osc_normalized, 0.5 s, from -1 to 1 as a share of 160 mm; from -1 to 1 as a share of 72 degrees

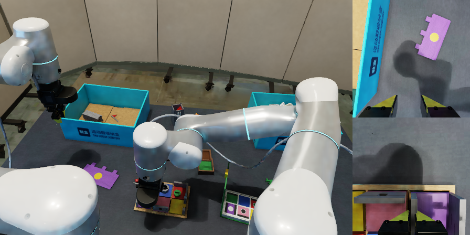R 509 99 48, 0 1 -100, 7 100 1, 7. L 706 494 251, 0 0 -100, -100 -7 0, 30. Camera 15 -3 911, 75 3 -66, 7 -100 4

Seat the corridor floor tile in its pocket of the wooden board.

[0.003, 0.003, -0.023, 0.003, 0.000, 0.000, 0.54, 0.006, -0.024, 0.006, 0.000, 0.000, 0.000, 0.31]
